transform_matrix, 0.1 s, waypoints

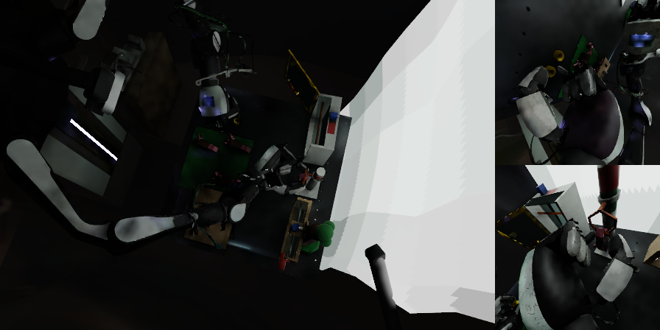R 611 16 85, 91 1 -41, 1 -100 0, 30, tips 19 100 73, 20 45 78, 16 74 8, 35 72 0, 52 73 -14. L 342 176 20, 0 1 -100, 31 -95 -1, 19, tips 33 -91 67, 30 -44 69, 21 -72 11, 36 -69 -3, 50 -67 -14. Camera 531 -268 1162, -7 25 -97, 97 26 0
right matrix: 0.412 0.008 0.911 0.611 0.004 -1.000 0.006 0.016 0.911 0.001 -0.412 0.085; gripper: 0.030; thumb: 0.019 0.100 0.073; index: 0.020 0.045 0.078; middle: 0.016 0.074 0.008; ring: 0.035 0.072 0.000; little: 0.052 0.073 -0.014
left matrix: 0.951 0.308 0.004 0.342 0.308 -0.951 0.009 0.176 0.007 -0.007 -1.000 0.020; gripper: 0.019; thumb: 0.033 -0.091 0.067; index: 0.030 -0.044 0.069; middle: 0.021 -0.072 0.011; ring: 0.036 -0.069 -0.003; little: 0.050 -0.067 -0.014

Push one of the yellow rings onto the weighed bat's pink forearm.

right matrix: 0.411 0.007 0.912 0.612 0.006 -1.000 0.005 0.014 0.912 0.003 -0.411 0.083; gripper: 0.036; index: 0.020 0.046 0.077
left matrix: 0.949 0.314 0.005 0.341 0.314 -0.949 0.005 0.177 0.006 -0.003 -1.000 0.023; gripper: 0.012; index: 0.030 -0.043 0.069
